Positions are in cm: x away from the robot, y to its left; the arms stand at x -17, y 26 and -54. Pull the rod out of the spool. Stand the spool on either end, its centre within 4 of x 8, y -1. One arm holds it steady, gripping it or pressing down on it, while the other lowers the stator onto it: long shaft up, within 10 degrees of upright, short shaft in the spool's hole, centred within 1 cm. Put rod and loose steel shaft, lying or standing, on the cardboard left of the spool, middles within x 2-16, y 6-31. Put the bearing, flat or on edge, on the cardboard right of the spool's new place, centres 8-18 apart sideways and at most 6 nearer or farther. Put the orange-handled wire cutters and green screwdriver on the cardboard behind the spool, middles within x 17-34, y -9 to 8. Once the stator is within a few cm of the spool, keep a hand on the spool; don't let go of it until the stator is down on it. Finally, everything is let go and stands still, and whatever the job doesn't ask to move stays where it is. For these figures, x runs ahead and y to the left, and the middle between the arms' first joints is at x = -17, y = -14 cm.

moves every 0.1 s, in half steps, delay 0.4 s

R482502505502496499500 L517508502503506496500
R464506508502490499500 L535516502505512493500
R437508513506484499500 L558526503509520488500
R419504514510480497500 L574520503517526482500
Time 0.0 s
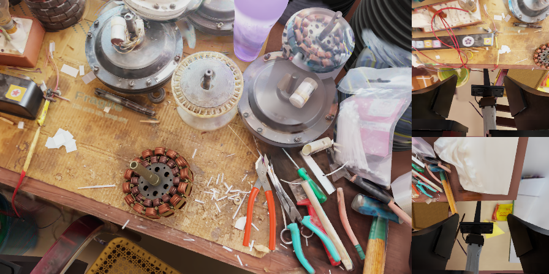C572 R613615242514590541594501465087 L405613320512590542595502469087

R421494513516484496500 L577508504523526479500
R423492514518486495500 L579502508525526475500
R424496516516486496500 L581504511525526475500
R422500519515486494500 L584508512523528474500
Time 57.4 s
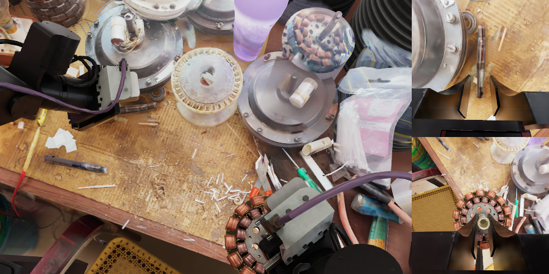C572 R520636262452559565580498560015 L456684322558579519518510402034

R492486511507500505490 L500500500500500500487
R492486511507500505490 L500502500500500500487
R492486511507500505490
R492486511507500505490
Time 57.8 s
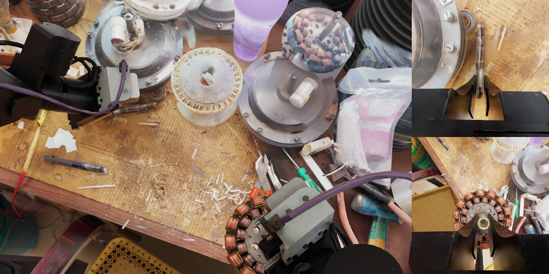C572 R520636262452559565580498560015 L456684321558579519518510402013

R492484511507500505490
R491486509506500506490
R491484509506500506490
R492484511507500505490
R492484511507500505490
R492486511507500505490
R492484511507500505490
R492484511507500505490
R492484511507500505490
R492486511507500505490
R492484511507500505490
R492484511507500505490
R491486509507500505490
R491484509507500505490 L499492498
R492486511507500505490 L499484498
R492486511507500505490 L498474496
R492486511506500506490 L496466493
R491484509506500506490 L495446487
R492484511507500505490 L492428481
R492484511507500505490 L492416481
R492486511507500505490 L499408489
R492484511507500505490 L505416502509500495490
R492486511507500505490 L509428509511500494490
R492486511507500505490 L508440511511500494490
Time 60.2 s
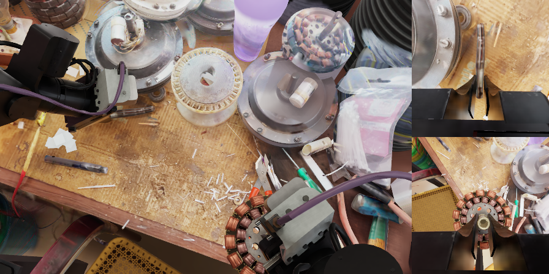C572 R520636262452559565580498560015 L454683318556581517518507402013

R492484511507500505490 L508442514511498494490
R491486509507500505490 L511442517511498492490
R492484511507500505490 L511442517511498492490
R492486511507500505490 L509446518512500493490
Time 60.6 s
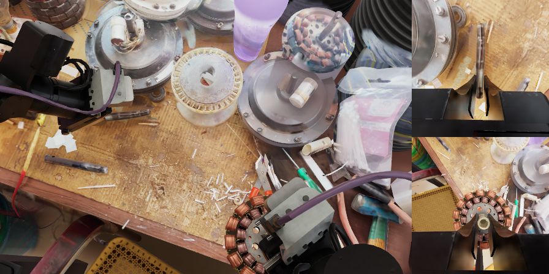C572 R520636262452559565580498560015 L453679316556582515518506402013

R492486511507500505490 L508462514509500495490
R491486509507500505490 L503484505
R492486511507500505490
R492486511506500506490 L496508497
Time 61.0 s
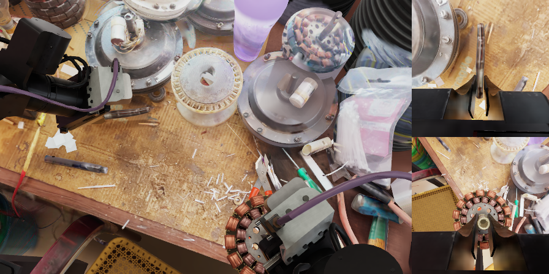C572 R520636262452559565580498560015 L454676317557580517518508402013

R492486511506500506490 L497506499
R491484509507500505490 L498504501
R491486509507500505490 L498504501
R492484511507500505490 L498504501
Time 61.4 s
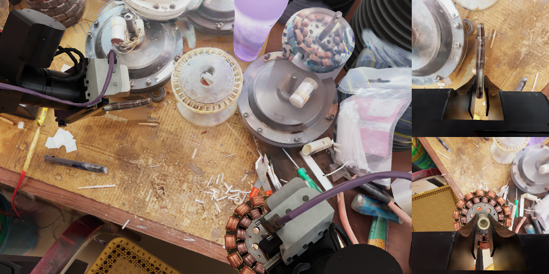C572 R520636262452559565580498560015 L455671318559579519518510402013

R492484511507500505490 L498504501
R492486511507500505490 L498504501
R492486511507500505490 L498504501
R492486511507500505490 L498504501
R492486511507500505490 L490508494498514501490
R492486511507500505490 L480510488498526501490
R492484511507500505490 L474514477496542502490
R492486511507500505490 L472516470494550501490
R492484511507500505490 L476516463491558500490
R492484511507500505490 L479516461488562499490
